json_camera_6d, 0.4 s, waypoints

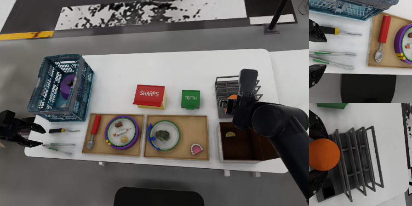R 326 4 789, 26 -8 96, 96 16 -25, 55. L -504 153 850, 55 41 73, 0 87 -49, 44. Camera 858, -16 -41 -90
{"right": {"position": [0.326, 0.004, 0.789], "rotation": [0.130, -0.984, -0.119, 0.956, 0.156, -0.247], "gripper": 0.055}, "left": {"position": [-0.504, 0.153, 0.850], "rotation": [0.835, -0.269, -0.480, -0.001, 0.872, -0.490], "gripper": 0.044}}

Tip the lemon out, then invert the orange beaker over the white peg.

{"right": {"position": [0.327, 0.011, 0.804], "rotation": [0.133, -0.984, -0.118, 0.957, 0.159, -0.243], "gripper": 0.040}, "left": {"position": [-0.500, 0.177, 0.867], "rotation": [0.815, -0.187, -0.549, -0.068, 0.910, -0.410], "gripper": 0.043}}
